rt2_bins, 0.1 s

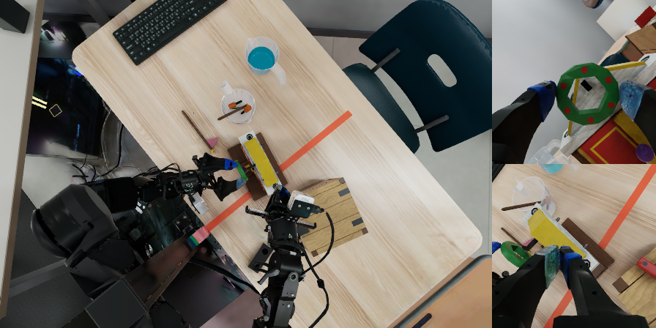R 312 -26 225, 49 62 -61, 56 -76 -32, 0. L 260 59 163, 82 -47 33, -10 -68 -73, 57. Camera 251 21 1074, 4 5 -100, 78 -62 0

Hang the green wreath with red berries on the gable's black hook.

0 128 128 128 128 128 128 255 129 128 128 128 127 127 138
